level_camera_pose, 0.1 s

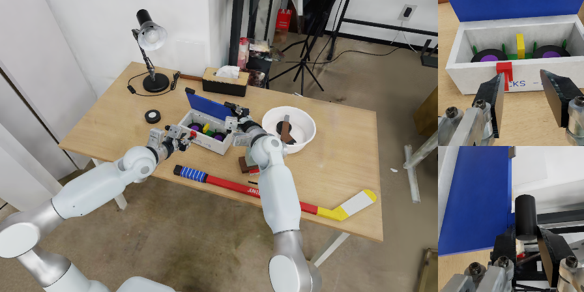R 54 727 752, -32 23 92, 16 -94 29, 20. L -120 808 671, 41 50 76, 88 0 -48, 33. Camera 952, 0 79 61, 100 0 0
R513682438468523592516406529020 L470702418541550576588500452033

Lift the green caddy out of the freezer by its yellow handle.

R513682438468523592516406529000 L474704424541552575588500452034
